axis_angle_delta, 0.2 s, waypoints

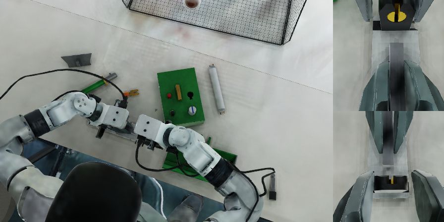R 235 45 43, 4 73 -69, 100 -1 5, 35. L 231 90 20, -1 -71 -70, -100 1 0, 12. Camera 83 -81 889, 26 10 -96, 33 -95 -1

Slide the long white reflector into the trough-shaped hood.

right position: -0.5 0.1 1.8; rotation: 0.68 -0.69 -0.25 8.0; gripper: 3.4
left position: 0.2 0.0 0.0; rotation: 0.29 0.84 -0.46 0.5; gripper: 0.0
